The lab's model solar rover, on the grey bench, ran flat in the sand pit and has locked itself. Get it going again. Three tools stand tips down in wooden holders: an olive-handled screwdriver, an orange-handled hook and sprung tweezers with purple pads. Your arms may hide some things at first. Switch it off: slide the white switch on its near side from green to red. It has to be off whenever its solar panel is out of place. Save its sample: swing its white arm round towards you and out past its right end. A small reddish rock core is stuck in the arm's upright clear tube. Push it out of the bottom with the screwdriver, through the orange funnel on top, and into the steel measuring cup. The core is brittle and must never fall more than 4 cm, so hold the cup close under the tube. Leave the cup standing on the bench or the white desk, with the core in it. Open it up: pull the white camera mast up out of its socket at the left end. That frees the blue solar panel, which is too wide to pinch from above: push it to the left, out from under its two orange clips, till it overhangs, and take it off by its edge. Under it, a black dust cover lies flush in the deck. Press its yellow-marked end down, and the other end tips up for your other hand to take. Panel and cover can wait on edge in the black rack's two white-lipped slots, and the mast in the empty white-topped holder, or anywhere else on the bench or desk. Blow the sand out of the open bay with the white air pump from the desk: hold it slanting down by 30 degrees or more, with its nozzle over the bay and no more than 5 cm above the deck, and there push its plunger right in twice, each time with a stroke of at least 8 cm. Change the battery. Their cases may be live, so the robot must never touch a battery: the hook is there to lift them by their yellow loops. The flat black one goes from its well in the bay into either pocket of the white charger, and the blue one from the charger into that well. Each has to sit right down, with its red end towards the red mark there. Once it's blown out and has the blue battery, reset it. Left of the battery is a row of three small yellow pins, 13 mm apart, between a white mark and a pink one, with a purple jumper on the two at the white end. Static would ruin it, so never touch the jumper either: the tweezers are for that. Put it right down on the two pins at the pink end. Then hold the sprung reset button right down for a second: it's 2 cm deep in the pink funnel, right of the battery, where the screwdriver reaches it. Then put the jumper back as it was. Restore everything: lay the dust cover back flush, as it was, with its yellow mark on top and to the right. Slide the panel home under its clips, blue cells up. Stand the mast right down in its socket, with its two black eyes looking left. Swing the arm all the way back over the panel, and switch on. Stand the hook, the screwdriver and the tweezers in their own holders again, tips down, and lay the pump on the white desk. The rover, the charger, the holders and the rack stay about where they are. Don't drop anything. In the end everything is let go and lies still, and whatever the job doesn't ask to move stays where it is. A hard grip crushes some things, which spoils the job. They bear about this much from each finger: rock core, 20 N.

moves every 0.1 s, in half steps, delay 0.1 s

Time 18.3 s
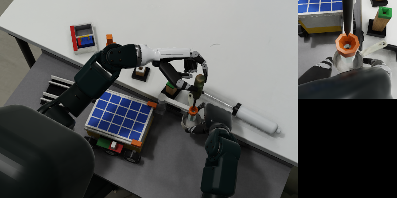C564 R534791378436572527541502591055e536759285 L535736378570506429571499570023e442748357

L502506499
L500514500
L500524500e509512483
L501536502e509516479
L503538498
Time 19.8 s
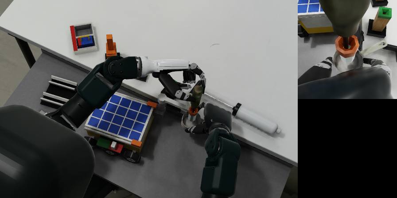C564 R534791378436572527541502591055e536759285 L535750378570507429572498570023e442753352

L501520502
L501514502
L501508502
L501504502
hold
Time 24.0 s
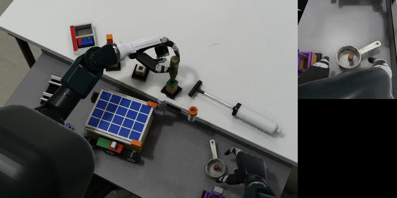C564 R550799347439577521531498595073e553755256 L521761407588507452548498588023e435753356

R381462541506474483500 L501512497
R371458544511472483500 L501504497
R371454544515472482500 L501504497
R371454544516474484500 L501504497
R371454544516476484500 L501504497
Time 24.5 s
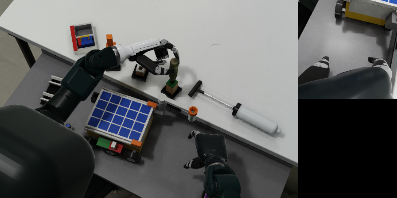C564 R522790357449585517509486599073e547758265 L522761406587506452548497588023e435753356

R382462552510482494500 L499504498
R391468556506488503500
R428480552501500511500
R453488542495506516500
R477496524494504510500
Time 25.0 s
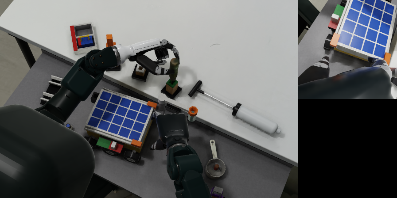C564 R504785367445582516505484599073e539761275 L522761406587506452548497587023e435753356

R491496512e479508512
R496496505e483508503
R497496504
hold
hold
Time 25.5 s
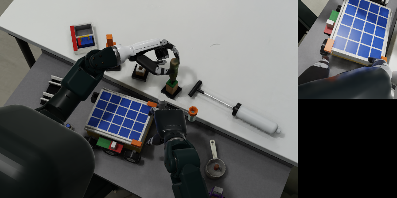C564 R503784368444581516506485599073e537762278 L522761406587506452548497587023e435753356

hold
R499502498500500500460 L500500500500500500533
R499504498500500500460 L500498500500500500533
R499502498500500500460 L500498500500500500521
R500500500500500500466e489506497 L501494502500500500505
R500500500500500500482e487508498 L482492512
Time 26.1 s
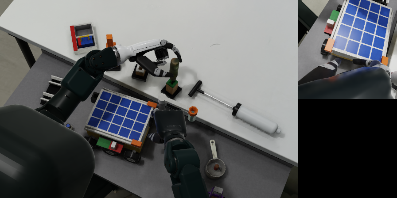C564 R503785368444581516506485599000e536762278 L521762406587506451549498587044e433753357

L462490526
L448484529505502497500
L443480529510502497500
R498512501 L434468493510514490500
R496524500e476516493 L423452460510526481500
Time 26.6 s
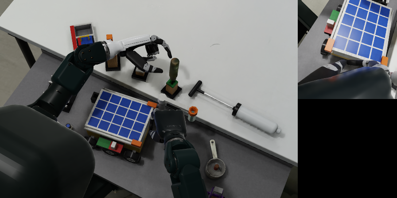C564 R503785368444581515506485599000e534763278 L512759407584505446554494584044e427754358

R491526500e470518491 L404466460479524487500
R482524501 L391484469446518498500
R481514504 L381500484435512511500
R481504506 L376508491437510519500
R480498509 L369522495445502521500e385494511
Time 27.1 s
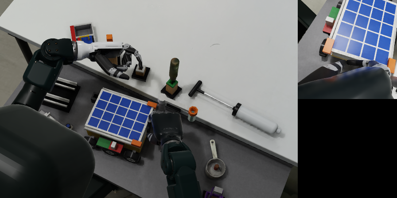C564 R500790369444581515506486599000e529766278 L484755398574475437568531567044e405755359

R478498510 L364532498451496523500e368490502
R473498513 L361564497449484528500
R465500515 L367570496446472523500
R462500514e459510516 L376604491446466539500e320414488
R461500512e457512513 L391606485445462540500
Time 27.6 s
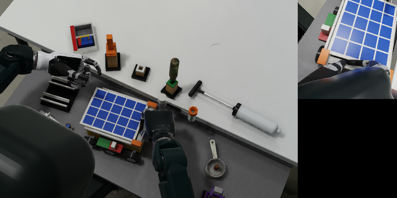C564 R493790372445582516506485599000e525766280 L455767399588462472547570554044e374745359

R472498507 L421590478449464535500
R487500501 L444578474450464533500
L468570467448466534500
L486562462446470535500
L507548459452480533500
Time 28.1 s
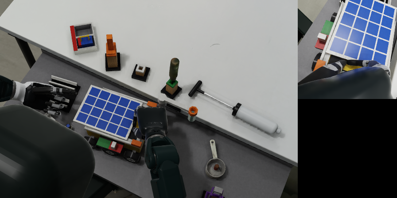C564 R491790372444581516506485599000e521767282 L446785394597483517512596524044e358734358

Re486506496 L525530463457486529500
Re486506496 L527512474470492519500
L523502483482498512500
L514498492492500507500
L510492497e507486512
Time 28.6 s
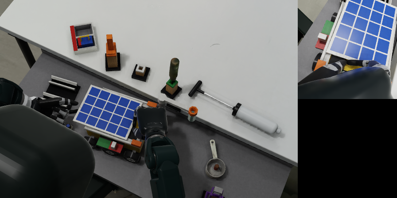C564 R491790372444581516506485599000e520768281 L449790388596506528494600499044e360728363

L504492500e502488508
L504492500
L504490503
L503490501
L503492501
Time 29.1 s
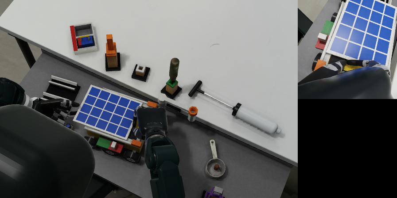C564 R491790372444581516506485599000e520768281 L450791388596506527494600499044e361727364

L501494502
hold
hold
hold
hold
L510500506500502500483
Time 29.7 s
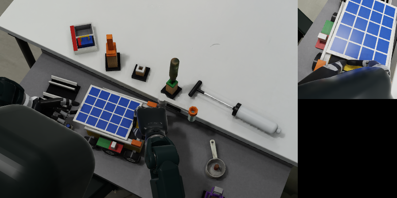C564 R491790372444581516506485599000e520768281 L450790388596506527494600499044e362726365

L517500511500502500483
L520500512500504500493
L515502503e524484523
L513502502e522480522
L515502506
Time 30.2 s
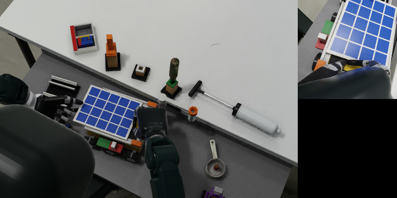C564 R491790372444581516506485599000e520768281 L453789389597506525495600498033e365725367

L516502507
L519502505
L514504504e522484520
L507504501e519482517
hold
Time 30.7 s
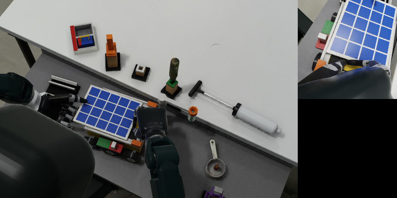C564 R491790372444581516506485599000e520768281 L456790390597506525494600498033e368723370

hold
hold
hold
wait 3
L502500499500500500469
L500500500500500500469
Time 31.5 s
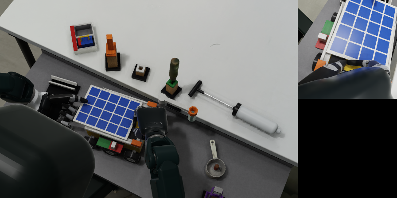C564 R491790372444581516506485599000e519768281 L456790391597506525494600499006e369722371

hold
L501498497e511480512
Le515476515
hold
L500500500
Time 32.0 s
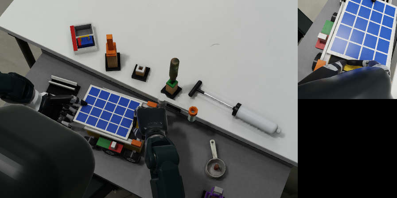C564 R491790372444581516506485599000e519768281 L456790391597506525494600499006e371718373

hold
L493480504e500470509
L486460508e494452510
R514484497 L467452527510498501498
R527470494500502500500e511498499 L448458547516494500498
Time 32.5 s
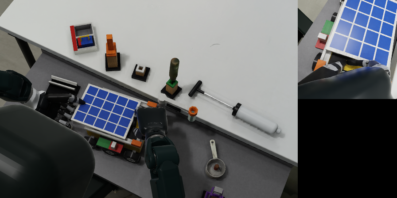C564 R492789371444581515506487599000e520767282 L452784393596506526494600501006e368712373

R522466495501496490500e515492506 L423454568531498503498
R510470497503490480500 L408446581544504505498
R499484503500480463500 L414432580553516509498
R497496506496472452500 L430424567560528513498
R492498514493474454500 L455428550557536516498
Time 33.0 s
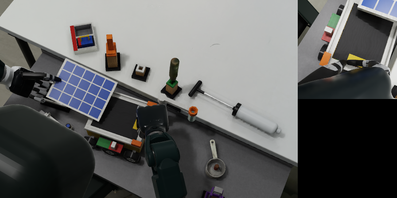C564 R493786370462592508492488599000e523765286 L435772407599505513490591539006e361701370

R495496519494478456500 L469438543554536523498e499438498
R496498518494486469500 L480450534552536528498e506442503
R493498516496490480500 L488452532553538530498
R499500510497496490500e514478524 L493458529552538531498
R496498505e519482514 L495466528551536534498
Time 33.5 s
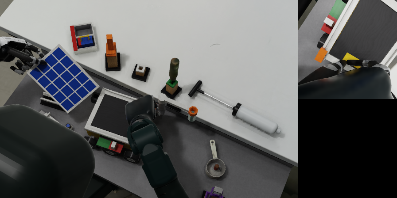C564 R492787373485599499479498598000e524759295 L429762415592535484493556582006e360689369

R502496503 L499474523552536535498
R505496504 L506480519549536535498
L512488514548536533498
L514496513549538535498e530470513
L522506506546538529498e537474516
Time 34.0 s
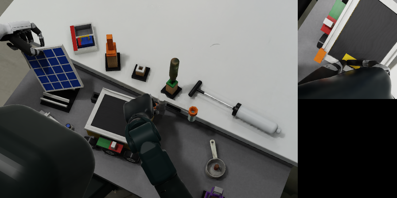C564 R493787373486599499479498598000e526757296 L428761420568571482511514598006e364684370

Re514492504 L527508503544536526498
Re514490504 L527510499531528515498
R504498500 L522512495521520509498
L510510497512508505498
L503506496e512494505
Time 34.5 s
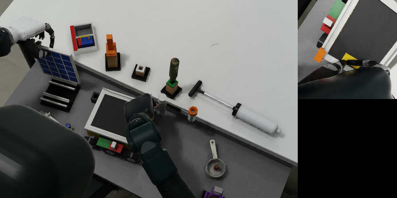C564 R493787373486599499479498598000e527756297 L433762420558581487529495596006e369682373

Le508492502
hold
L506494503
L505496502
hold
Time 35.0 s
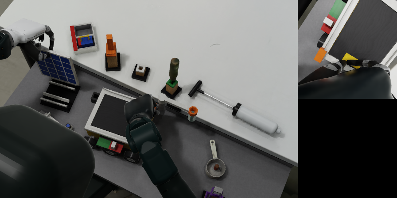C564 R493787373486599499479498598000e528756297 L432763420557581487529495596006e370681373

hold
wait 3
R500514500 L502508499497500499498
R499530498 L503514498496498500498
R500532496 L501514497
R499530494 L498508501e517488506
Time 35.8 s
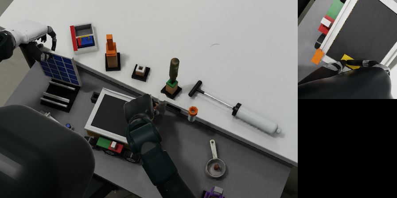C564 R493790373485599499479497598000e528757296 L434764419558580486528497596006e371681374

R499522498 L496502505e519482505
R499520498 L497498504
R501514497 L500496504
R500510496
R499504498 L497508502
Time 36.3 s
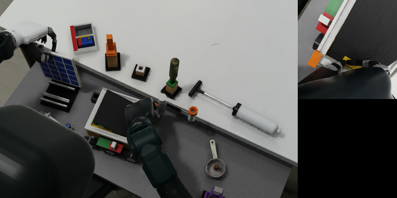C564 R493793373485599500480497598000e527758295 L434764419557581486528497596006e373680375

R499504498 L496516500
R499504498 L497522499e516504507
R499504498 L497524495e517506509
R499504498 L498526497
R501504497 L499526498
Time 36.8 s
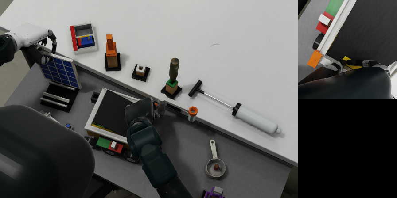C564 R493793373485599500479497598000e527758295 L433768419557581486528496596006e375681376

R501504497 L499526498
R499504498 L497518499
L499514498
R501504497 L502514499
L501516497
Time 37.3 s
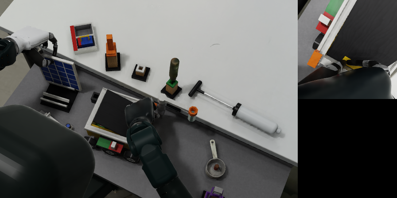C564 R493793373485599500479497598000e527758295 L433773419557581486528497596006e376684377

L501518497
L499514498
L501508497
L502504499
hold
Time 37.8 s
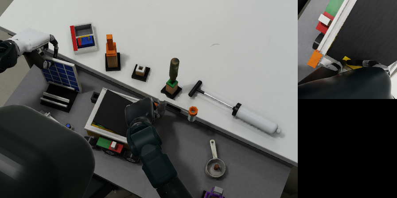C564 R493793373485599500479497598000e527758295 L433774419557581486528496596006e377685378

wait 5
L502500499500500500529
L503498498500502500529
L502498499500502500517
L498498501500500500505
L485482502
L471466502
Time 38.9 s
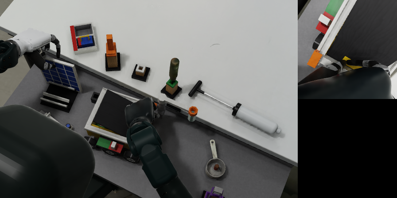C564 R493793373485599500479497598000e527758295 L434774419558581486529496596025e376684377

L475452505498490492500
L486448503494480481500
L502450492488468466500
L514452483485458453500
L519464473478456453500
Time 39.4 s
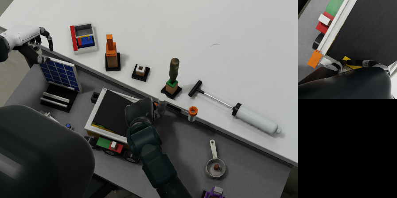C564 R493793373485599500479497598000e527758295 L433762419576565495507499600025e369682373

L519478464470456455500
L528490459467456457500
L535502455462456457500
L540516448456460463500
L546524442453462465500
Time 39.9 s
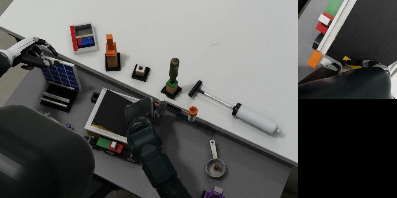C564 R493793373485599500479497598000e527758295 L440760410593532517471535589025e367687373

L554532436448462469500
L556542432444466474500
L565548427440472483500e539552522
L567554426435474490500e547554522
L568550425436482497500
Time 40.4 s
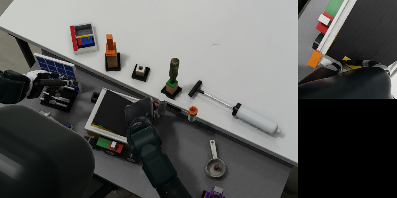C564 R493793373485599500479497598000e527758295 L455773392589530534457581539025e376697378

L564546430442488503500
L550528454458492503500
L538516470471496502500
L518506488487498501500
L506498499
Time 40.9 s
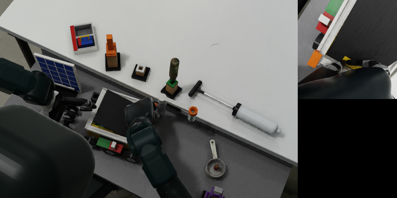C564 R493793373485599500479497598000e527758295 L463780383586543529453587511025e385702381

hold
L501496502
L501496502
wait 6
L510506501
L518510504
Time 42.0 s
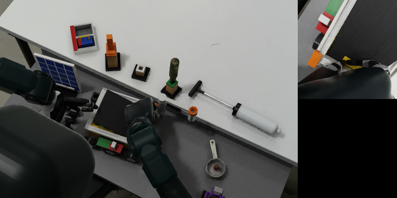C564 R493793373485599500479497598000e527758295 L463779383586542529453588511025e386702381

L523512503
L516510500
L511508499
L512508500
L513510499
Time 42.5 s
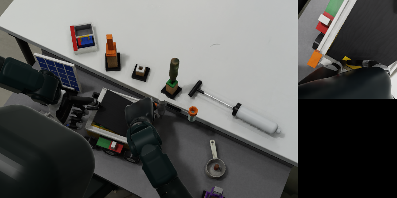C564 R493793373485599500479497598000e527758295 L468781385586542530453588512025e390704382

L513510499
L513510499
L508508498
L503504496
L500504496
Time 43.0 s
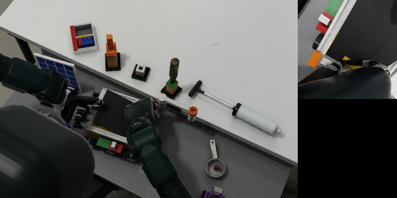C564 R493793373485599500479497598000e527758295 L470782385586542530453588512025e392705383

L501504497
L501504497
L500504496
L498502497
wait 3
L500500500499500498472
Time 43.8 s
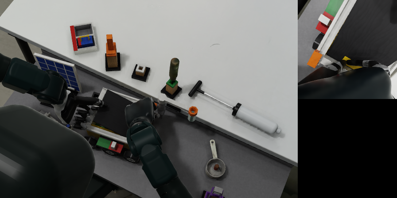C564 R493793373485599500479497598000e527758295 L470782385586542529453588512016e392705383

L500500500499500498472
L500500500500500500495
hold
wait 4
R500480500
R500456500
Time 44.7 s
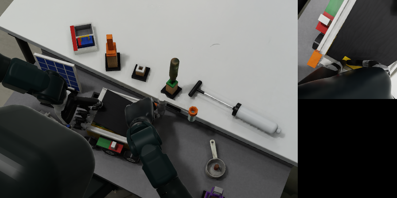C564 R493793373486599499479498598000e528758295 L470782385586542529454588511005e391704382

R516438505506504499500 L495478503
R531426510515506498500 L491456505
R569422512526516497500 L483446514507508496499
R597420514532524496500 L475448521514516492499
R621424520530532497500 L449452535529528486499
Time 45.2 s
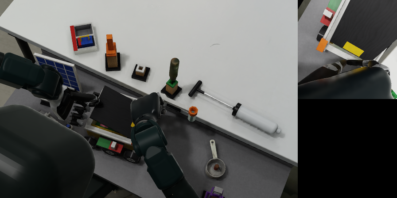C564 R503778374488599512487486598000e532756293 L467775386588539525456588517005e385699381

R629432522527538499500 L427454550540540482499
R638442526523542501500e517500481 L405456555545542491499
R639452528520542503500e506502490 L399458554549540498499
R635482525512542505500 L410462543554538507499
R633502524505542504500 L420472533555536513499
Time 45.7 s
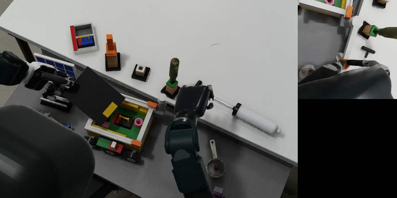C564 R535768380495595531520470593000e537755290 L448763397596528500480571567005e367691374

R634524519498540501500 L437484522552538519499e470462475
R632534518495538498500e487494526 L446496514550536525499e485464485
R622544510492534498500e483492530 L458500512552536528499
R602550510492526502500 L463504512552538528499
R574534509493516499500 L467514511550536532499
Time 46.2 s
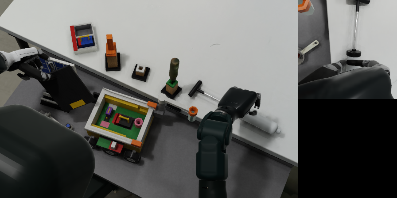C564 R566782382504597524548477585000e537754293 L436763402584553485500527596005e361685369

R558514506495512498500 L467522511549532535499
R530496509501506497500e492492518 L474526507543532536499
R512486509e486500512 L479528503536532532499e534488520
R497488511 L488522502527524524499e537484521
R494490510 L492516502519516517499
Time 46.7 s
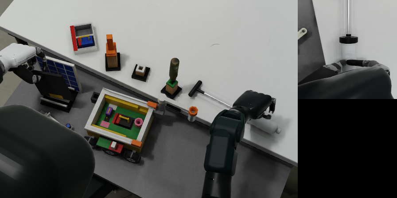C564 R574785382506598521552479583000e536752296 L427770404560580492523493597005e364684371

R501490506 L501504502509510509499
R501488506
R501488506
R501490506
R500492504
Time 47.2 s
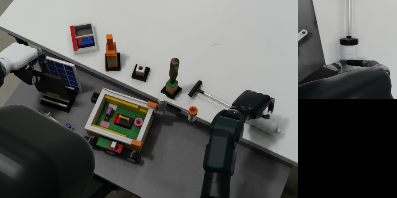C564 R574785382506598521552479582000e536752296 L427770405558581492526490596005e367683372

R501496502
hold
R500498500500500500540 L501508497498500501499
R500498500500500500540 L499516494497500504499
R502500499500500500540 L498512497
R500500500500500500529 L496506497e516490507
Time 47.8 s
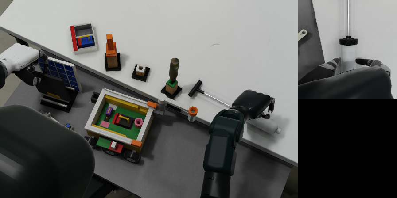C564 R574785382506598521552479582049e536752296 L427771404556582491527492596005e368683373

R500500500500500500516 Le515490506
R500500500500500500506 L504498503
R501514502 L505496504
R501526506 L504496503
R499534507e478502514 L501506502
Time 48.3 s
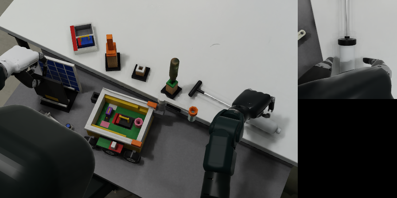C564 R574786383507597523552477582057e535752297 L427772403555583490528493596005e370683374

R498536508e477502517 L498514501
R492538511 L497520499
R496536509 L498522497
R498520505 L499516498
R497508502 L501518497
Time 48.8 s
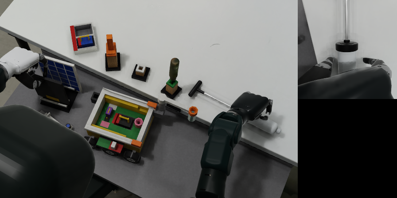C564 R575794384507597522553478582057e532752299 L427775404556582491527492596005e371685375

L500520500
L499522498
L499516498
L499516498
L501516497
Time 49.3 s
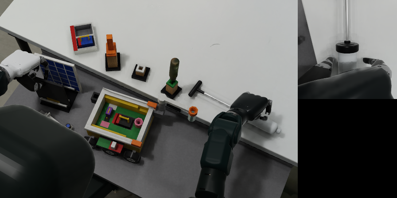C564 R574794385506597522552478582057e532752299 L427779404556582491527492596005e372687376

L501518497e514508508
L501518497
Re489502504 L499514498
Re489502504 L497508499
R496504500 L497504499
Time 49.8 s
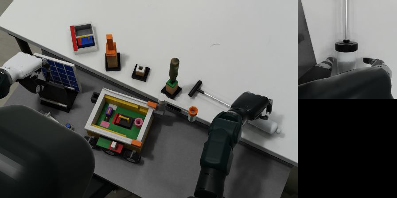C564 R575793385507597522552478582057e531752299 L427781404556582491527492596005e374689377

hold
hold
hold
hold
hold
